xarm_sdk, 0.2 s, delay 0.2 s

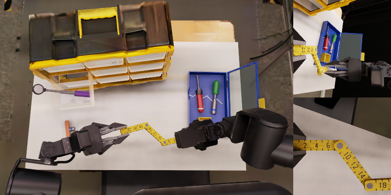R 186 -75 122, -9 45 -89, 98 21 0, 18. L 205 121 202, 26 -87 -42, -96 -27 -2, 18. Camera 164 49 975, 18 0 -98, -1 -100 0
right.set_servo_cartesian([185.9, -75.1, 121.6, -180.0, -27.3, 101.8])
right.set_gripper_position(143)
left.set_servo_cartesian([205.1, 121.0, 201.7, -176.7, -64.9, -77.2])
left.set_gripper_position(144)

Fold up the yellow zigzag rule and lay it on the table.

right.set_servo_cartesian([170.5, -44.0, 134.7, -180.0, -27.7, 102.0])
right.set_gripper_position(0)
left.set_servo_cartesian([218.1, 92.8, 189.1, -179.9, -64.8, -77.1])
left.set_gripper_position(0)
